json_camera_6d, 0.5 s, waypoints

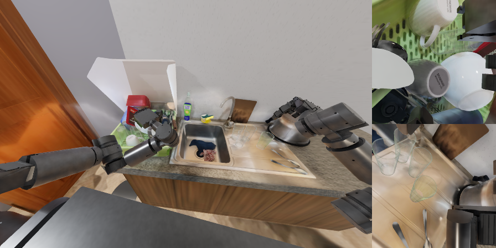R 556 -38 582, -23 36 90, -97 -2 -23, 116, tips -60 -32 151, -99 -164 147, -74 -184 143, -6 -90 64. L -235 -3 685, 6 52 85, -95 -24 21, 91, tips -61 64 141, -78 163 130, -57 192 129, -11 105 33. Base. Head 12 36. Camera 600, 0 -81 -59
{"right": {"position": [0.556, -0.038, 0.582], "rotation": [0.063, 0.932, -0.357, -0.972, -0.024, -0.234], "gripper": 0.116, "thumb": [-0.060, -0.032, 0.151], "index": [-0.099, -0.164, 0.147], "middle": [-0.074, -0.184, 0.143], "ring": [-0.006, -0.090, 0.064]}, "left": {"position": [-0.235, -0.003, 0.685], "rotation": [-0.310, 0.820, -0.481, -0.949, -0.237, 0.207], "gripper": 0.091, "thumb": [-0.061, 0.064, 0.141], "index": [-0.078, 0.163, 0.130], "middle": [-0.057, 0.192, 0.129], "ring": [-0.011, 0.105, 0.033]}, "base": [0.000, 0.000, 0.000], "head": [0.209, 0.629]}

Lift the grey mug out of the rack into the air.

{"right": {"position": [0.556, -0.038, 0.582], "rotation": [0.064, 0.932, -0.356, -0.972, -0.023, -0.234], "gripper": 0.118, "thumb": [-0.059, -0.032, 0.151], "index": [-0.098, -0.163, 0.147], "middle": [-0.074, -0.183, 0.143], "ring": [-0.006, -0.090, 0.064]}, "left": {"position": [-0.238, 0.002, 0.690], "rotation": [-0.290, 0.803, -0.520, -0.957, -0.227, 0.183], "gripper": 0.096, "thumb": [-0.062, 0.063, 0.142], "index": [-0.079, 0.165, 0.130], "middle": [-0.059, 0.194, 0.128], "ring": [-0.011, 0.105, 0.032]}, "base": [0.000, 0.000, 0.000], "head": [0.207, 0.628]}
